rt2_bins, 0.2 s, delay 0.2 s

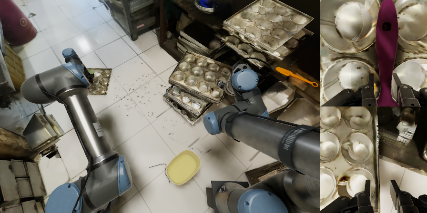R 517 -338 333, 44 -23 -87, -47 -88 0, 29. L 779 607 22, 0 0 -100, 0 100 0, 27. Camera 76 1 1007, 44 2 -90, 3 -100 -1

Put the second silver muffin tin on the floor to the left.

0 128 128 127 128 128 128 168 128 128 128 128 128 128 136
